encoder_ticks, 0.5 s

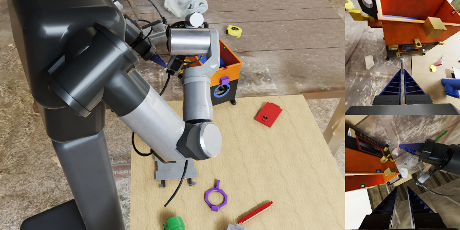R joints -39 -27 34 -123 -48 63 114, 360 119 264, 28 77 -57, -74 55 39, 29. L joints -15 80 -52 -137 3 39 8, 327 180 116, 63 -36 -69, -27 -93 24, 9. Camera -108 -718 895, 32 61 -73, 89 -46 0
1609,1744,2436,652,1502,2768,3350,29,1876,2956,1457,488,2087,2490,2134,9

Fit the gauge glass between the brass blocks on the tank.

1609,1744,2436,652,1502,2768,3350,29,2039,2841,1568,564,1765,2305,2085,0
